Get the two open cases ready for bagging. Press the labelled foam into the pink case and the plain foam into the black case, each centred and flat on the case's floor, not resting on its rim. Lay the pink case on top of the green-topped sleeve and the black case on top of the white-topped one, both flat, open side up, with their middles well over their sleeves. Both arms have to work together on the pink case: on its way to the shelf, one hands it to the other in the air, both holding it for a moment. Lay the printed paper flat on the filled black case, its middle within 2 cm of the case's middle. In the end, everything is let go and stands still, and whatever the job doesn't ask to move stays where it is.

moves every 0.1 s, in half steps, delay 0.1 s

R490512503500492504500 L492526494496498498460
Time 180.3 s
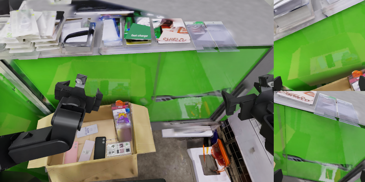C556 R584595321495537593595474515099e648606243 L454612333496537593594532491100e388607266

R482524507501482508500 L479550489492496496460
R477538509499478508500 L479572483488496497460
R484542507497480510500 L469584480484494497476e484508475
R480538505499478510500 L473580480486494497492e486502473
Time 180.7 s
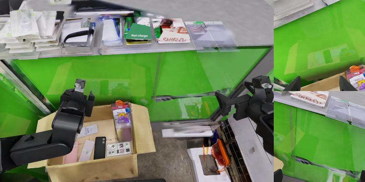C556 R580599323482536592594478527099e649609242 L452621332496542591596528491046e387610266

R478538505499478510500 L471576476486494499500
R480542505499480510500 L475564478490496497500
R478542507499478510500 L471574480488494495500
R488532503498488506500 L479554485490496497500
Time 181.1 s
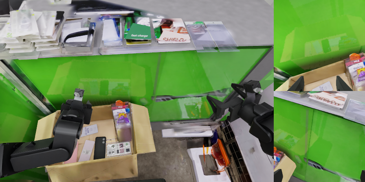C556 R572606324461532586587484546099e651615241 L448636328494551586597524493041e384613263

R494532506496490506500 L481552483490498499500
R482534505497482508500 L477558483490496497500
R483548511493480510500 L469582478486494495500
R499536512494490508500 L479554483490496497500
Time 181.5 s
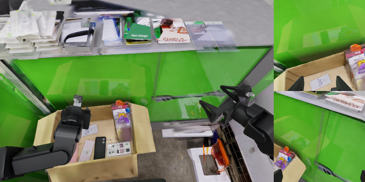C556 R568610324450530581582486556099e652617241 L445645327494555583597522493041e382617262

R501532516496492508500 L479554481488496497500e489518483
R489534513497484510500 L479562483488496495500
R485552515493482510500 L469580476484492495500
R499536516494492506500 L479556481488494497500
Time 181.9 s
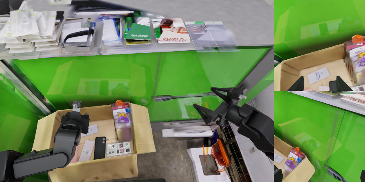C556 R562616325436528572573491568099e652619242 L441658324493562578598518495041e380623259

R499536516494492506500 L481552481490496497500
R487536513497484508500 L479562481488496497500
R481554517494480506500 L470582474482494495500
R493538518494490504500 L479546485490496497500
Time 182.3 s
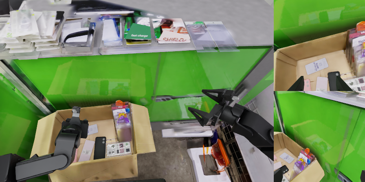C556 R558622325426525562563495577099e651619244 L439670321493568573599515495041e379628257

R493536518496492504500 L475548484490492497500
R475538510500482504500 L475554488492492496500
R467558514494476502500 L467578478484492495500e486536467
R483540515494488500500 L469546488490492499500
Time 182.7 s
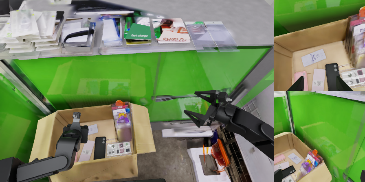C556 R554627326419522554555497583099e651618247 L437679318495572569599512495041e378632255

R485538517496490500500 L466542494494490498500
R473542510498482504500 L468552496494492498500
R465562514494478502500 L457578481484488497500
R481546515494488498500 L465550490490490499500
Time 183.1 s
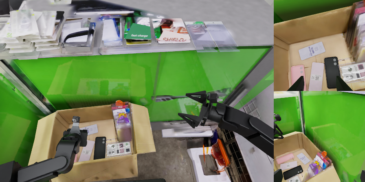C556 R548635326411520541541499591099e648617256 L434691315495578563600508497041e376637251

R481540513496488498500 L464546492492490499500
R471544508500482502500 L466554492492492497500
R459564509494476500500 L457578481484490497500
R477548511494486498500 L460546491490490501500
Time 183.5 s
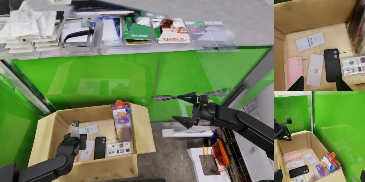C556 R543640326407519530531499595099e646616263 L432700313497581558600506498041e376639249

R481538515498490496500 L460544493492490501500
R473540508500486498500e471484548 L464556492492492497500
R461556508496480498500e460482566 L457576481484488499500
R464558504496480494500 L451574483486488501500
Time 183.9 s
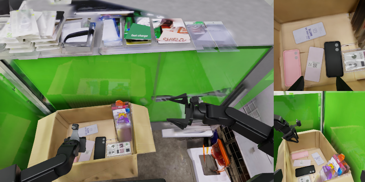C556 R537648327404519519519501598099e641615273 L429711311497585552600503501041e375642248

R469544512500484498500 L457574485488490499500
R477540511498488498500 L459562485488490499500
R477538509498488498500e463486544 L461554487490490499500
R482528507500490498500e464478538 L467550490492492499500
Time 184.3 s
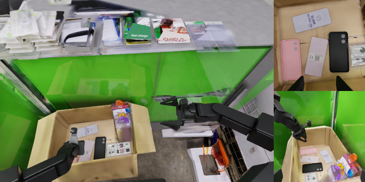C556 R531655327402519507507501600099e634614284 L425723308498589546600500504041e375644247

R486534507499492492500 L467550488490492501500
R490510507504494498500 L470540492492494501500
R493508510504496498500 L474532494494496502500
R494510506e477482517 L478528493496496502500
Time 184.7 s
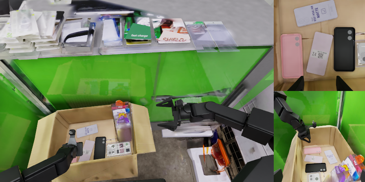C556 R528659327402520501501502600099e629612289 L421730307497591542600500507041e375646247

R492508505502496498500e475476516 L480526493496496500500
R496512502500496494500 L487524491494496500500
R499498508 L484520493496496502500
R503498508 L488522493
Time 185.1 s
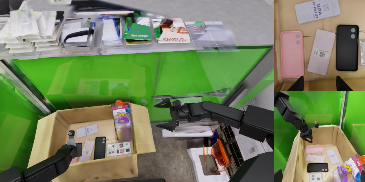C556 R526662326402520498499503600099e626610292 L419733307497592540600499509041e375646247

R501498508 L489526491496498500500
R502498506e488478503 L491524491494498500500
R502498506e488480503 L490516495
R502500504 L494510498
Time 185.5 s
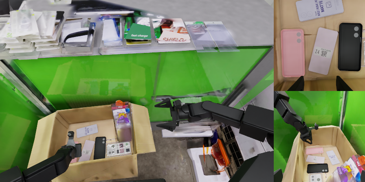C556 R526661326402520498499503600099e625609292 L418735306497592539600499509041e375647247

R500498504 L494508498
R502498504 L494508498
R502498504 L494508498
R502498504 L494508498
R502498506 L494508498
R502498504 L496508498
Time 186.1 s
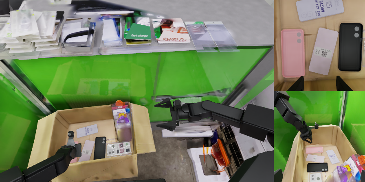C556 R526661326402520498499503600099e624608292 L418735306497592539600499510041e375647247

R502498506 L498506498
R500498504 L500504498
R500498504
R500498504
R500498504
R500498504
R500498504
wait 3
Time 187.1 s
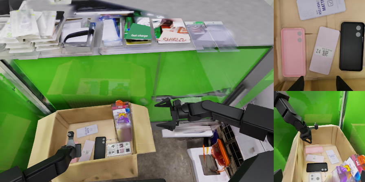C556 R526661327402521498499502600099e624608292 L417736306497592538600500510041e376647247

hold
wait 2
L502520506494504502539
L503538514486508501539
L502556526482514503526
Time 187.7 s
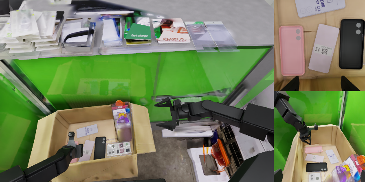C556 R526661327402521498499502600099e624608292 L419741305499595531600499507074e377649250

L496560538482514503506
L488538537490508505500
L485538541492508505500
L492548536484512503500
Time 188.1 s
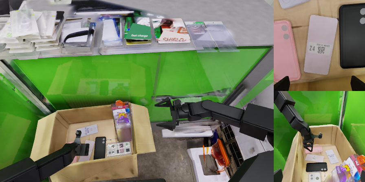C556 R526661327402521498499502600099e624608292 L420751308502598519600499499079e380655257

L490542537488510505500
L489540541490510507500
L487542539488512505500
L490540537490510505500
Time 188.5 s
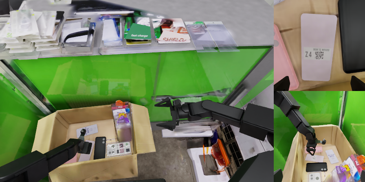C556 R526661327402521498499502600099e624608292 L421762311503600506599498490079e385660265

L490532531496504506500
L487526523500502506500
L491526517500502504500
L497522512498504502500
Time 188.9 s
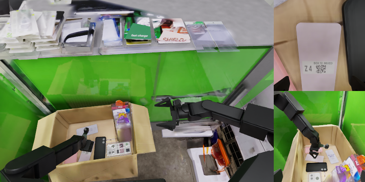C556 R526661327402521498499502600099e624608292 L421769315502600501599498486079e390664271

L495514510
L494514504
L494514500
L498516498
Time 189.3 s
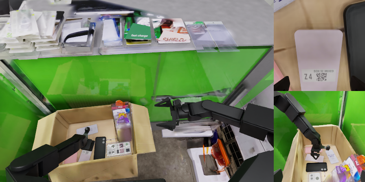C556 R526661327402521498499502600099e624608292 L422772316501600500599499485079e392666273

L500514500
L500514500
L500510502
L498506502
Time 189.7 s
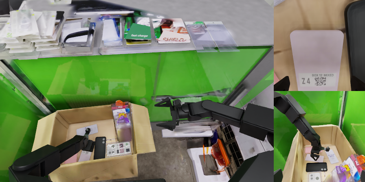C556 R526661327402521498499502600099e624608292 L422775316501600500599499485079e393668274

L496500504
L496500502
L496498502
L496498502
L496498502
L496498502
L496498502
L496498502
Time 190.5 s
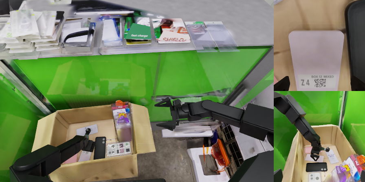C556 R526661327402521498499502600099e624608292 L422775316501600500599499485079e394668274

hold
hold
L496508502
L494516502
L492516499
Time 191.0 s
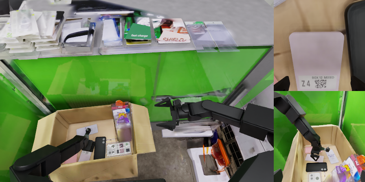C556 R526661327402521498499502600099e624608292 L422776316501600501599499485079e394669274

L500516498
L504516502
L506518500
L504518500
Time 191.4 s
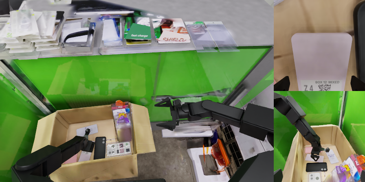C556 R526661327402521498499502600099e624608292 L421778316501600501599499485079e394670274

L502518500
L502516502
L502512500
L504506500
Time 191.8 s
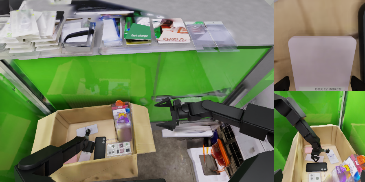C556 R526661327402521498499502600099e624608292 L420781316501600501599499485079e396672275

L504504500
L504504500
L504504500
L506504500
L506504498
L504502498
hold
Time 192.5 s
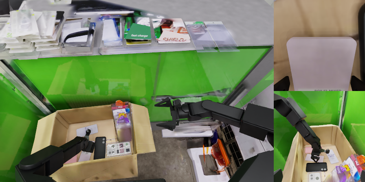C556 R526661327402521498499502600099e624608292 L421781316501600501599499485079e396672275

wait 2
L502502500500502500495
L502502500500502500495
L502502500500500500492
L504500500500500500492
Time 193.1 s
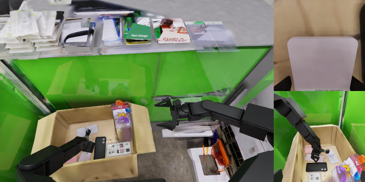C556 R526661327402521498499502600099e624608292 L420781316500600501599500485074e396672275

L506500500500500500492
L508500499500500498492
L510500499500502498495
L508500499500502498495
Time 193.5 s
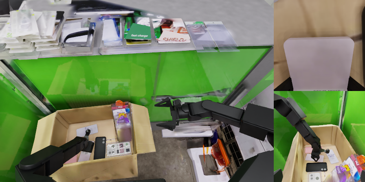C556 R526661327402521498499502600099e624608292 L420782316500600501599500485068e396672275

L506476500500500498506
L502450500
L478444499500490496500
L442446504504480498500
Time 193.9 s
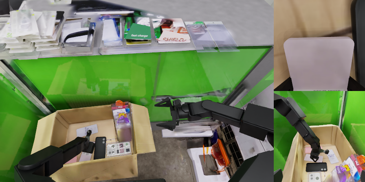C556 R526661327402521498499502600099e624608292 L422778314502600499599498484068e394671274

L440464504502480502500
L447476507502482500500
L459484511504482498500
L453488513504482500500
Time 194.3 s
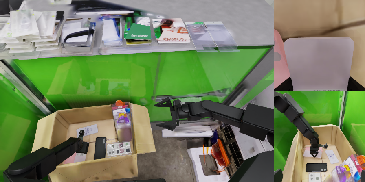C556 R526661327402521498499502600099e624608292 L414775312501600498600499495068e390667270

L444490504502482502500
L448490505502484502500
L458490503502488500500
L466492502502488500500
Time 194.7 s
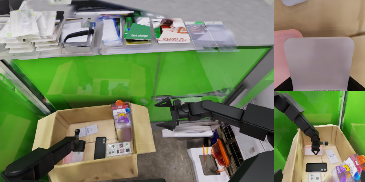C556 R526661327402521498499502600099e624608292 L408774314501600499600499502068e389666269

L466494498502488502500
L466494498502490502500
L466494498502490500500
L466492500502488500500
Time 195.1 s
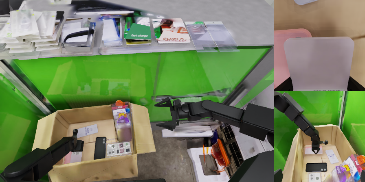C556 R526661327402521498499502600099e624608292 L405775314501600499600499506068e389666268

L472492500500490502500
L478492501500494500500
L484492503
L484492501
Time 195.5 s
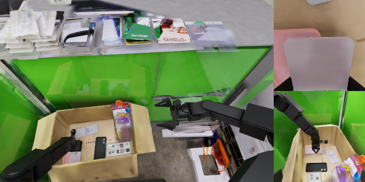C556 R526661327402521498499502600099e624608292 L403775314501600500600499508068e388666268

L486492501
L486492501
L486492501
L486492501
L486492501
L486492501
L488494501
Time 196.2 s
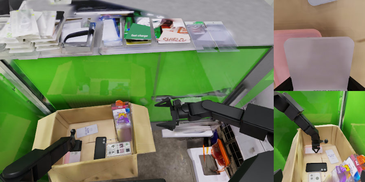C556 R526661327402521498499502600099e624608292 L402774314501600500600499509068e388666268

L492496499
L496498502
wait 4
L498506500
L496512498
